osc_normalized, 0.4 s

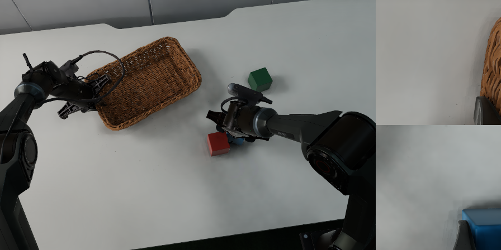R 331 -160 36, 26 -16 -95, -53 -85 0, 49. L 451 208 46, 12 -33 -93, 36 -86 36, 13. Camera 4 25 926, 37 -5 -93, -14 -99 0

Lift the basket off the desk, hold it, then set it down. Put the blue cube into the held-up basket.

[0.033, 0.060, 0.389, 0.009, -0.024, 0.125, 0.87, -0.051, -0.001, 0.279, -0.004, -0.001, 0.004, 1.00]
